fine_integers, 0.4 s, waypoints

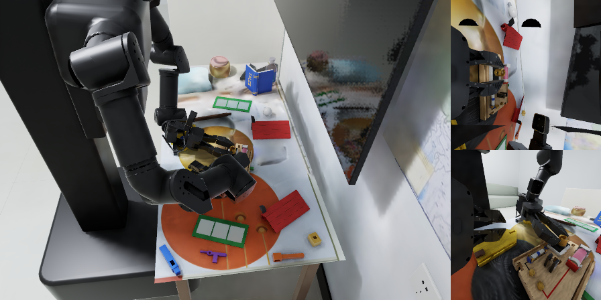R 154 -28 60, -49 74 -47, 38 -31 -87, 17. L 303 69 49, 93 -26 -26, -27 -96 0, 38. Camera 194 -895 1032, 7 70 -71, 100 -9 0
15430,-2786,6034,-19316,-7400,2742,1665,30300,6861,4947,23547,-3207,17963,3827

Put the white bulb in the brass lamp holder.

15414,-2790,6034,-19312,-7401,2743,1660,26729,8091,6246,23517,-3185,18051,3882
